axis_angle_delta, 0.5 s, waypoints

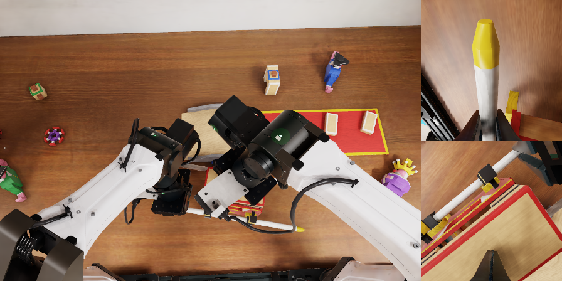R 200 -19 194, -4 24 -97, 76 64 12, 0. L 176 92 88, -29 -17 -94, 95 -19 -26, 11. Camera 66 30 793, 36 -1 -93, -3 -100 0

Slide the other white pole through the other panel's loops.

right position: -0.6 0.0 -1.1; rotation: -0.56 0.80 0.19 2.5
left position: -0.1 -0.4 0.2; rotation: -0.91 0.41 0.00 1.4; gripper: 0.9
